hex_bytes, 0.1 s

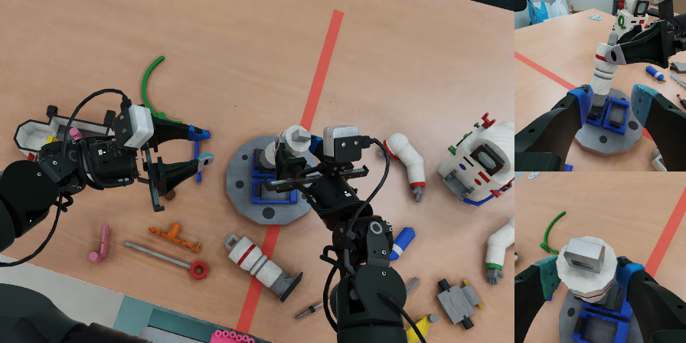R 56 778 303, -40 36 84, 88 39 26, 42. L -76 739 280, 96 15 23, 25 -15 -96, 30. Camera 912, 0 95 31, 100 0 0

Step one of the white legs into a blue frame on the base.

7FD804802800800800FFF800800800800800800AEE
